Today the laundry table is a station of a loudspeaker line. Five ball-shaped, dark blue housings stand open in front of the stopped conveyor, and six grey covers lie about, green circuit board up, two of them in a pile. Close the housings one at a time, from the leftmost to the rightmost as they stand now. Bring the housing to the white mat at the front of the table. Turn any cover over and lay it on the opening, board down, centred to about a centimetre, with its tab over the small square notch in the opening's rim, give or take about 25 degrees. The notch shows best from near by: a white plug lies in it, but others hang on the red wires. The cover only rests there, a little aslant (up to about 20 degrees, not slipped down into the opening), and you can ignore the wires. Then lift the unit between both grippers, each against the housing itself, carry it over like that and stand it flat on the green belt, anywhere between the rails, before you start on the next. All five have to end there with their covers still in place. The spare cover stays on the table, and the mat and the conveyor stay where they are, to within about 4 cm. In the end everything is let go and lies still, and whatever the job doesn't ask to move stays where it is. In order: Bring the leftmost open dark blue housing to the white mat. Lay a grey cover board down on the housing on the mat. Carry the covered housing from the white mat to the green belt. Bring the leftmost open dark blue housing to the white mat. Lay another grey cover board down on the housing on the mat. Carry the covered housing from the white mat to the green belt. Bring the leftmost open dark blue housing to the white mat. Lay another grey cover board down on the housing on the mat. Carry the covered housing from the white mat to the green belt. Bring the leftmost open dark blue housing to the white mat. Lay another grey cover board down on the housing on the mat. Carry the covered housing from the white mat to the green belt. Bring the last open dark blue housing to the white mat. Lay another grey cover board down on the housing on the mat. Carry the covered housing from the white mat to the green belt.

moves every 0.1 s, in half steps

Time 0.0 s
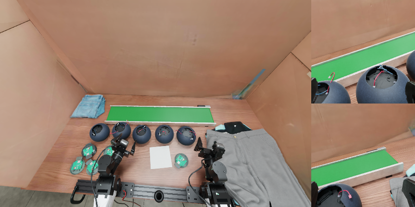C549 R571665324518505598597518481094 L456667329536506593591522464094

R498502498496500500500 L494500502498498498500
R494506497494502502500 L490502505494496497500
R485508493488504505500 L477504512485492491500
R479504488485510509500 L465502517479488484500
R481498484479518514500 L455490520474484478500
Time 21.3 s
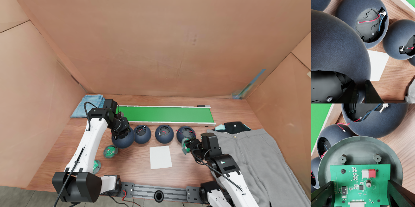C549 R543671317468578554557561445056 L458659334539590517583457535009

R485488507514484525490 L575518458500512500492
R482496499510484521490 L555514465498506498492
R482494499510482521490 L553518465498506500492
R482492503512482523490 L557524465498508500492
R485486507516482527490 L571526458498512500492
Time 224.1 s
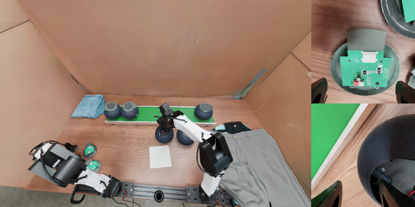C549 R506686358474592531558540429043 L368704299500600500599500511074

R503520490 L510520497498498494500
R503518490 L506512498
R503512492 L502506500
R498518500 L502512500
R493526507 L500522500
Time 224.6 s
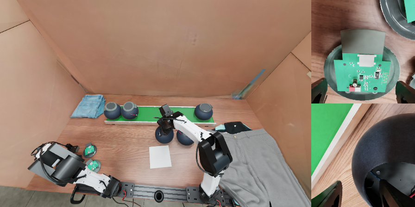C549 R506688357475592530558539428043 L369707298502600499599498512074

R491534507 L502532500
R490536505 L504536500
R494524502498500500490 L504524500
R496518498498500498490 L504514498
R496516494498498498484 L504514498500500498472
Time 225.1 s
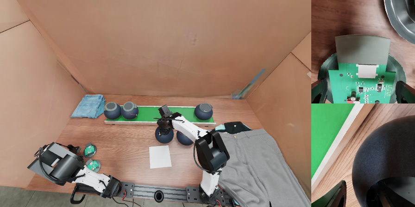C549 R505692359474592531557540428031 L368711298501600499599499512067

R498516494498498498489 L504514498500500498472
R498512494498498498495 L512512499500502494486
R496512494 L512508499500502494491
R496510494 L512508499500502494491
R498510494 L512508497500502494491
R498510494498498498488 L512508497
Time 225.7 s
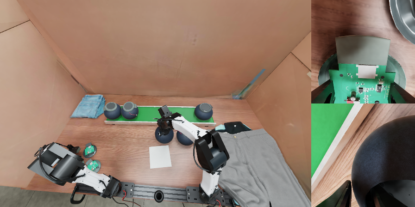C549 R505692359474592531557540428020 L368711299500600499599500512056

R500510496498500498488 L512508497
R500508496498500498494 L512508497
R503506494 L512508497
R503506494 L512508499
R503506494 L510508499
R502506496498500498487 L506502501
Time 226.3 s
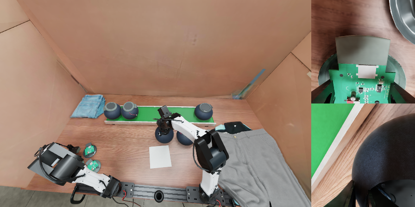C549 R505693359474591531557541429014 L368711299500600499599500512056

R502504498498500498487 L502496502
R502492496498500498487 L494466504
R502480498 L487440509
R502478498 L475436514
R502444500 L463408515507500515490
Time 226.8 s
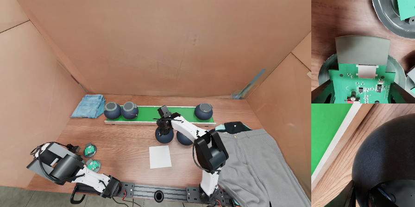C549 R505693358475592529558538428014 L371707298509600497599491512056

R500412502 L480386506505500516490
R495408510506500503490 L482388505505500518490
R485404531517500511490 L469398511508500523490
R478408544523500514490 L469426511508500521490
R481416538523500514490 L475448508505500518490
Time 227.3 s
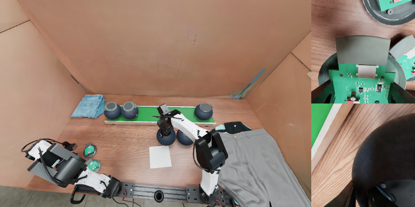C549 R507690354480596521559529425014 L372696297510599497599490512056

R485424533521500512490 L475454508505500518490
R485424531521500512490 L475454508505500518490
R485424531521500512490 L473454508505500518490
R485424533521500512490 L475454508505500518490
R486428529519500512490 L477460508505500516490
R492440521515500511490 L486476503503500510490
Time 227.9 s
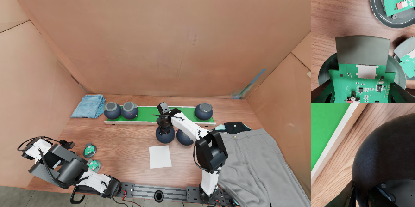C549 R505686357478594525559534426014 L369691299504600500599496512056

R497454512511500507490 L494492500
R499468510508500505490
R500482506
R500496502
hold
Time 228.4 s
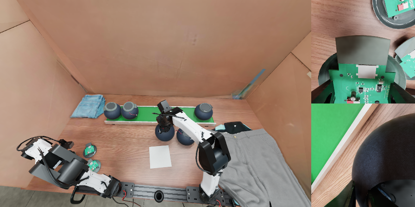C549 R505681358475592529558538428014 L369691299503600500599497512056

hold
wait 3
R500504494500496500490 L506498501502504502490
R499504490500492500490 L514496503506506501490
R498506474498480498490 L535490509514514503490
R497510458498470498490 L557490515522520502490
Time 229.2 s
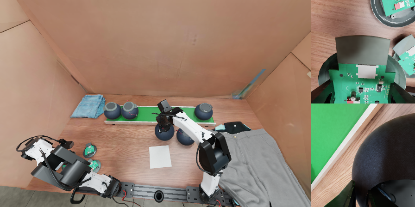C549 R504680358473591530561540432014 L371688299499600502600500509056

R495516442496458498490 L576488526530530504490
R494522432494450497490 L587486533536536503490
R492526428494446497490 L593486538540540503490
R492526424494444497490 L596488540540542501490
R489526421494442497490 L596488542542542501490
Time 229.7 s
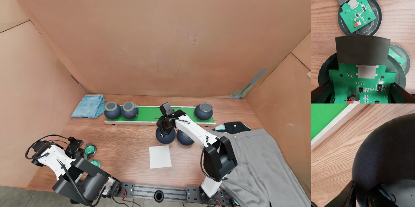C549 R503680350466591523576541450014 L384682302494597522599507493056

R487526417494440497490 L596488542542542501490
R487526415494438497490 L596486542542542501490
R487528415492438497490 L596484544544544500490
R489528417492438499490 L596484542544544500490
R489526417494440499490 L598484542544544500490
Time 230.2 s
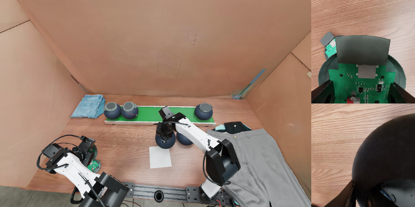C549 R500681338461592509590540483014 L402676308496587549593521471056

R489526415494440499490 L600484542542544501490
R489524415494440499490 L602484540542542499490
R491524414492438499490 L599482538542542499490
R493526414492440499490 L597482538542542499490
R493526414492440499490 L597482538542542499490
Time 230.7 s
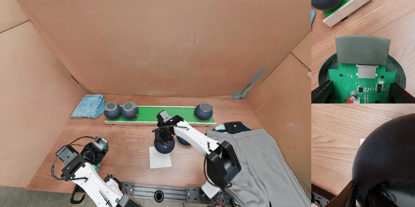C549 R498682327461592497591539513014 L418670314503573568583536457056

R493526414492440499490 L599482534540540497490
R493526410492442499490 L599482530538540493490
R492528406492446499490 L599484528535538491490
R496534408490456497490 L596486526533536489490
R499538414490466497490 L596488524529534490490
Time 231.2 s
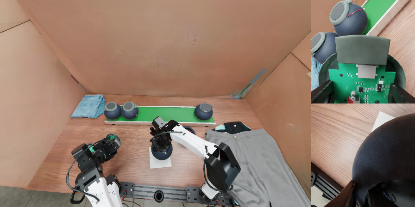C549 R495684314464592485581539543014 L436663321518550584563560451056

R505546433490480497490 L592492520525532488490
R506554453490490497490 L586498521521528490490
R507554467490496497490 L578502522517526493490
R509556469488496495490 L572506522518522495490
R510552471488496495490 L566508525516520497490
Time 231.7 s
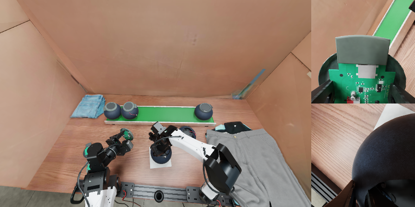C549 R494690309465592483578539549014 L456654326543527586547575453056

R510548471487496493490 L564508525516520501490
R506538473485498493530 L550514524510514501490
R504528478485498491530 L538526523504510504490
R505510484485498491521 L520536518
R509496491485498491500 L507538513492500503490
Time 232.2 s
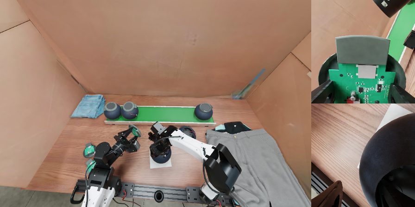C549 R493689309463591483577540550042 L468650328555514583540582460056

R518482497488502495500 L501536512490498501490
R526474498488504501500 L501534510492500501490
R540472497489512509500 L503534510492500501490
R542466497492518521500 L503534508490500501490
R549474486488524527523 L502528506492500501490
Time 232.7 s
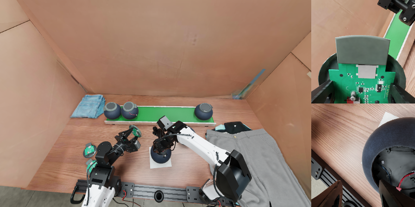C549 R498677312454588489576546546048 L468653329554516583540582458056

R552492476484526529523 L502514502
R550500470479528532511 L500506500
R548500470477528534500
R546498470475530536500
R544498472475530536500
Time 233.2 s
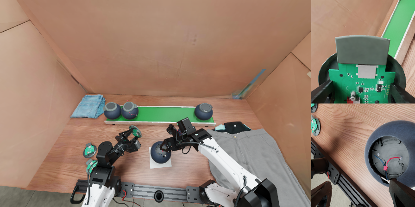C549 R509668313431573504569563535065 L468654330554517583540581457056

R542498472473528538500 L508498499502502500490
R540498473473528540500 L514498501504504502490
R538498475473526542500 L536498499512512503490
R536496475473526542500 L550498500518516504490
R534496477474526544500 L568500500523520508490
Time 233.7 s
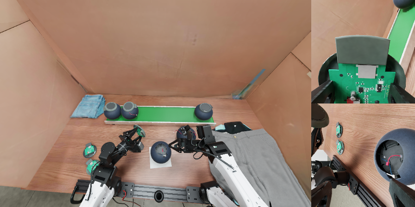C549 R519660312417552522556579524065 L475652329562508578536585462056

R534496479472524545500 L574502502525522512490
R520508480471516535500 L550508504519514512490
R519508482471514537500 L550508504521512514490
R525506486473516540500 L562500501527516512490
R521512486471514535500 L552502502521514512490
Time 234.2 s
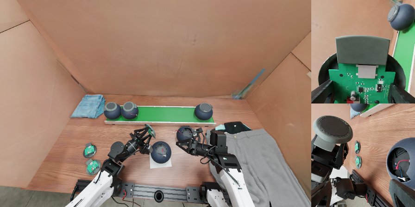C549 R526653312413533536541589518065 L490651329574499568527592472056

R521508486471514539500 L554510502521514514490
R527506490471516543500 L564498501529518512490
R523512490469512537500 L556498499525516510490
R511516493467510537500 L560502499523518514490
R506518500469508537500 L564484499529520510490
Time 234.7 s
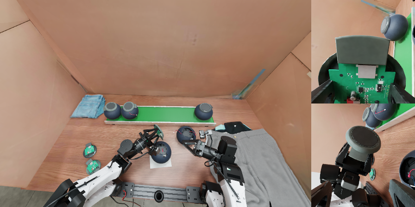C549 R531646311413515547528593522065 L502654330581496558518597481056

R506528500461508535500 L562474497531520507490
R500536500454506532500 L556470497529520506490
R497544508454504526500 L550466498528518504490
R493546511459502519500 L548466498526518504490
R493548515461504515500 L542468497522516502490
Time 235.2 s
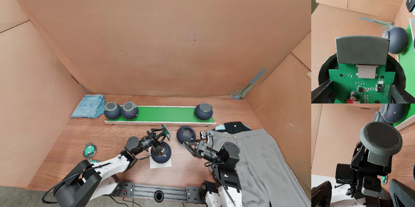C549 R531643311413507548518597518065 L511654330587494548512599492056

R495550514465504513500 L536468497520512500490
R499550516469504511500 L526470498518510499490
R499552516471504508500 L524470498516508499490
R499552514473504508500 L524470498516508499490
R497552514472502506500 L526468500516508499490
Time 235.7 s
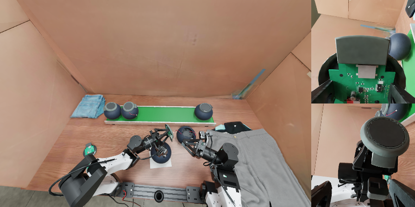C549 R530643311412506548515598516065 L515654329590492543510599496056

R497552514472502506500 L526470500516508499490
R497550514472502506500 L524470500514508499490
R499550516474504506500 L518472501512506499490
R501552516474504506500 L514470501512504497490
R503554514472502504500 L512474501510504497490
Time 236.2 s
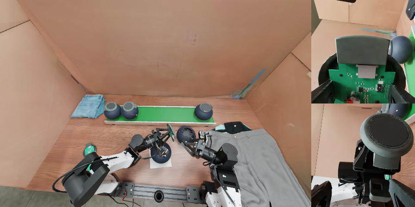C549 R529643311413506548515598515065 L518653329591492540509600499056

R501552512472502504500 L510474501508504497490
R501542510478502504500 L510472501508502497490
R500526506488502503500 L508470501510502497490
R500514504492500503500 L506478500508502497490
R500504502 L502488500
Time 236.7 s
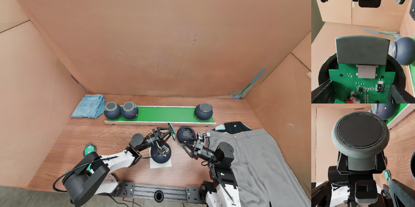C549 R530649313413509549513599504065 L519651329591489539510599503056

L502494500
L500496500
hold
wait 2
R496498500
R492500503
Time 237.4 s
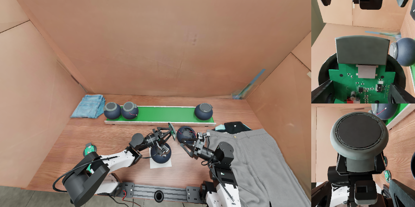C549 R529649313413509548513599504065 L519650329592489538511599503056

R483502507
R477506516498502498500
R476510522494504499500
R482512526494506499500
R486510525496508498500
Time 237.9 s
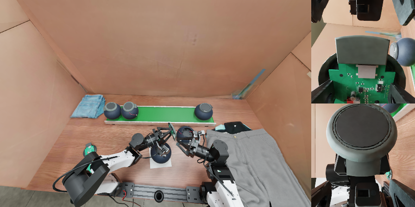C549 R524649314411509544513599505065 L519650329592489538511599504056

R490506521498508498500
R492506519498508498500
R492504519498508498500
R490504519498506498500
R493502515500506498500
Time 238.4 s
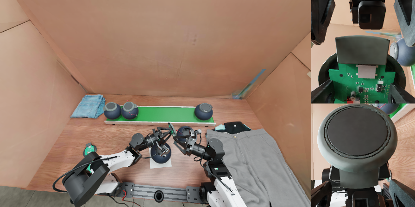C549 R521651317411511545514599503065 L519650329592489538511599504056

R497498512
R499494510
R501494510502504500460
R501494508502504500460
R500494506500504500480
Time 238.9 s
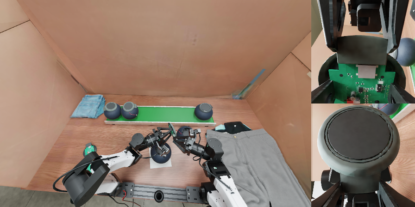C549 R520651317412510546514599504038 L519650329592489538510599504056

R502498506500504500487
R502498506500504500487
R502498506500504500487
R502498506
R502498506
R502498506
R502498506
R502498506
R502498506
R502498504
R502498504
R502498504
R502498504
R502498504
R502498504
R502498504
R502498504
hold
L500498498500500500517
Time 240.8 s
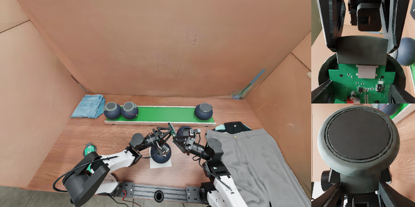C549 R520651318412511547514599504038 L519650329592489539511599504058

L500498498500500500517
L500500498498500500512
R493494487504492500490
R493492485504490500490
R493494487504490500490
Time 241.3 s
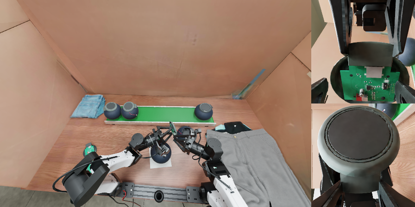C549 R521651320414512550514599501038 L519649329591488539511599504072

R495496488504492500490 L498504498
R493496489504492500490 L496506496
R493500491504492498490 L479508490
R495502492504494496490 L460512483
R495510492509496487490 L440522477494500502522
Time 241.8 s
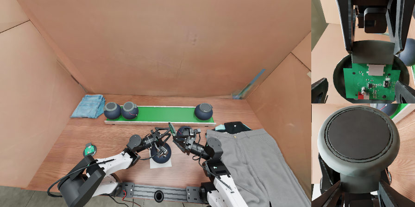C549 R520652318412512547515599502038 L515649327591487539512599504078

R496516494512498479490 L426534480486500505521
R496508498515498483490 L447534486486500505510
R494508499524498476490 L449540488477502508500
R494518497527498468490 L441552493467502511500
R496516498524500472490 L451542492474500506500
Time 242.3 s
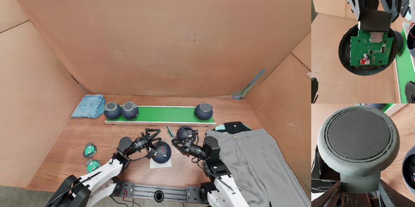C549 R519656316413522544528596508038 L502654325590496543508599492093

R496516502529500465490 L453542488470502504500
R494522500531498461490 L447560490459502509500
R494528499534498455490 L437566491451500510500
R496530500538498453490 L443558487452502508500
R498530502538498451490 L451558484454504508500
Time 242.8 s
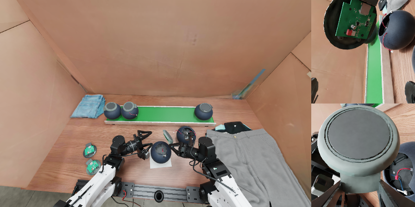C549 R516662312417537542549584524038 L490666324588517545502592460093

R498532504538500449490 L455550486456504506500
R498532504538500449490 L461540489460504505500
R500534506538500449490 L465528495466504507500
R505534510536502451490 L472526496470504506500
R507534509536504451490 L476528498471504508500
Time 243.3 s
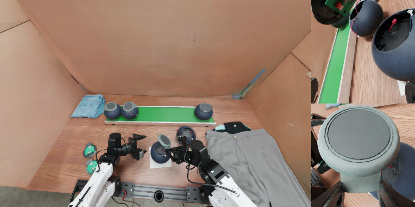C549 R513669309426550544567562541038 L482677321585535538500573432093

R507536507536504449490 L480536500469504509500
R507538507534504449490 L482536501469502509500
R511538509534506449490 L486540503467502509500
R513540511534506447490 L488542503465500509500
R513544511532508449490 L493544507465498511500
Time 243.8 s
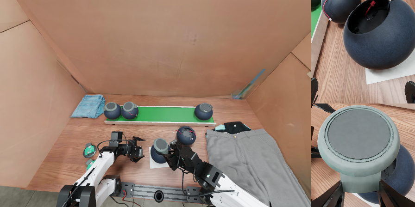C549 R510675306439561551577528558038 L479688319582553522496544410093

R515542513528508454490 L494542504467496511500
R517532515523510464490 L499530506475498508500
R519528516518512474490 L502526504476498506500
R517526515514510481490 L506524501478498506500
R515528511513508485490 L506520500478498504500
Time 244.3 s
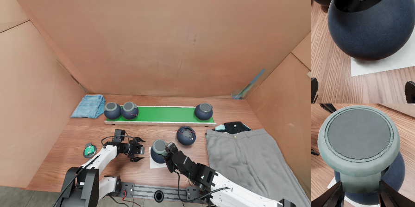C549 R510679307450564558580508560038 L478695319578561514496528404093

R515532507509508485490 L506518500480498504500
R516536503507508485490 L506514501484500501500
R518536502503508488490 L506514501484500501500
R518538502503508490490 L508516501484500501500
R518538502501506492490 L508514501484500501500
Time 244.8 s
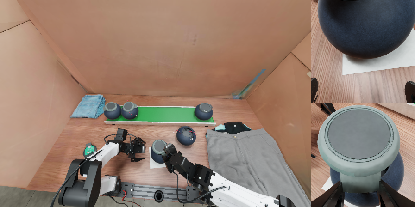C549 R509681307453564560580503560038 L479699318576564509496517402093

R516534503501506492490 L506508501488500501500
R516530503501506492490 L504504504494500500500
R516526503501506492490 L504500502
R516526501501506492490 L504500502
R516526501501506492490 L504500502
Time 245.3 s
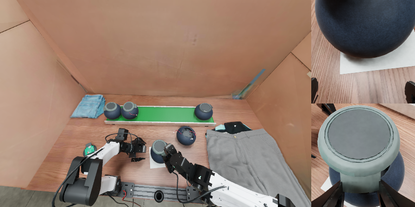C549 R510682307453564560580502560038 L479699318576565507497515401093

R516526503499508492490 L504500502
R514520503500506494490
R508510501
R504504500
R502500500
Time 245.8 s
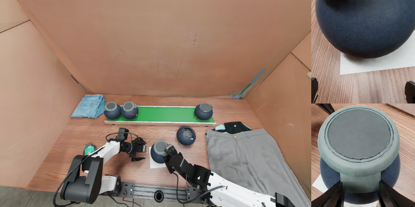C549 R512685307457566562581499558038 L479700318576565507497514401093

hold
hold
hold
hold
R500502498
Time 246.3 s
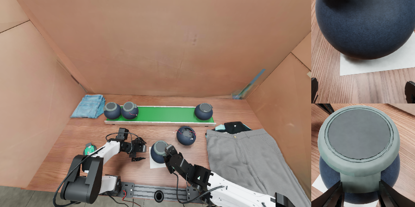C549 R512685307457566562582499558038 L480699318576565506497514401093

R500506498
R502514496498500496490
R502520496498500494490
R502518496498500494490
R502516498
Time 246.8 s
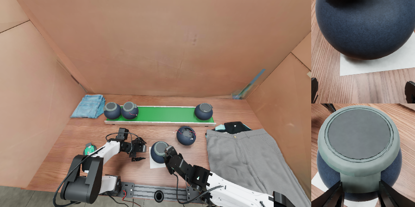C549 R512688307458567561582498558038 L480699318576565506497514401093

R500508500
R500506500
R500504500
R500504500
hold
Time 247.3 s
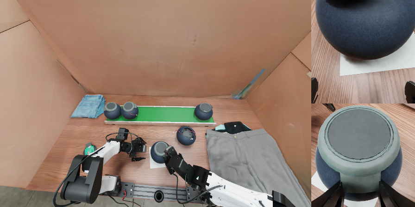C549 R512688307459568561582498558038 L480699318576565506497514401093

hold
hold
hold
R500504500
R500506500
R500510500500500498529
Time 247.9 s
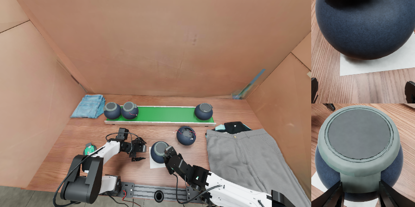C549 R512689307459567561582498558042 L480699318576565506497514401093

R502510498500500498529
R504506496498500498518
R505500494
R515486483
R522472472500498500500
